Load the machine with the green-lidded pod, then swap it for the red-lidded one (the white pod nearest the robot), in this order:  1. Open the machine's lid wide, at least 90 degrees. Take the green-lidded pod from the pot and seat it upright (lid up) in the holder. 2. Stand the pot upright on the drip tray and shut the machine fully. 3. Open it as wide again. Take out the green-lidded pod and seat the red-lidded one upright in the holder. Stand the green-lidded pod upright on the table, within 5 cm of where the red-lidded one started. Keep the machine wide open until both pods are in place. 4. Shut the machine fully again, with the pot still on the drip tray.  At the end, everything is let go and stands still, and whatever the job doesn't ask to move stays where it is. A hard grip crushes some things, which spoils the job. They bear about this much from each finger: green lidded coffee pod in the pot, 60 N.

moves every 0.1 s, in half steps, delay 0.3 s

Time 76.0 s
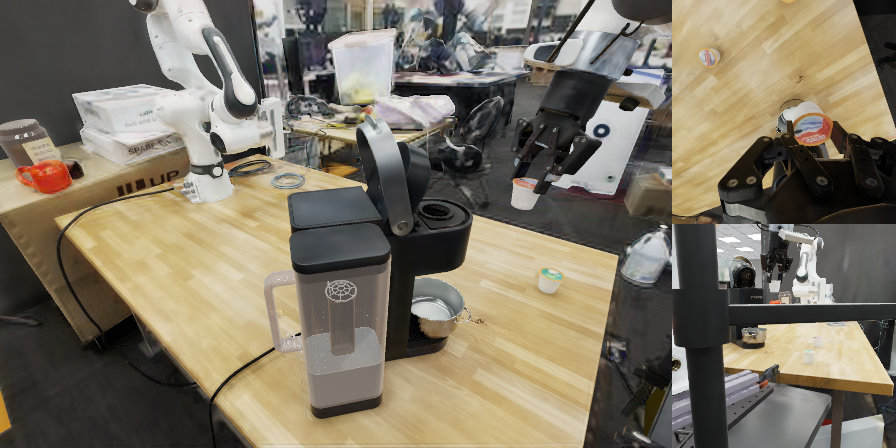C530 R578556379476597496525502403049e658444294

R353480474498510490490
R351508484497510488490
R385544499497508488490
R417568513497506488490
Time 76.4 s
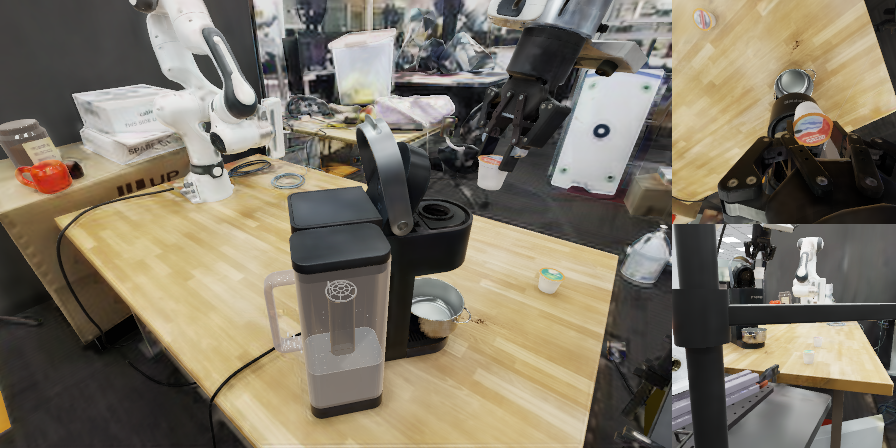C530 R557543370475597497522503402049e656444294

R453560522498506492490
R473542528499506494490
R483522526502506495490
R488510521503506496490
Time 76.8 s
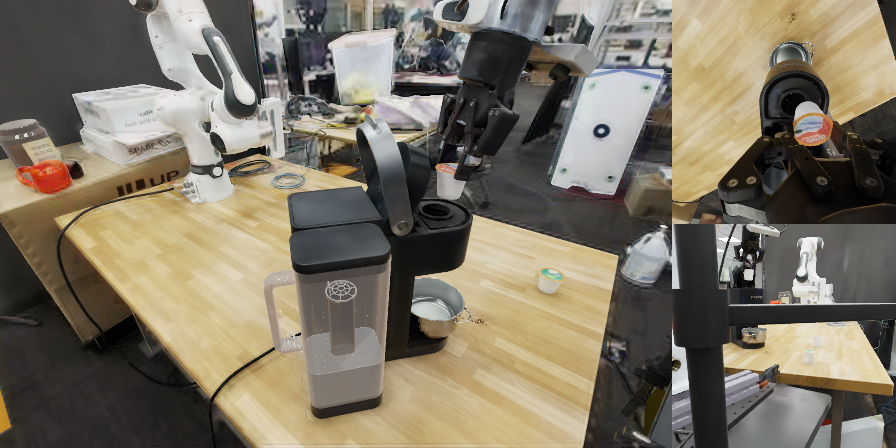C530 R541546365478597495521500402049e647445299

R490506520503506496490
R492508519503506496490
R492510517
R495510513
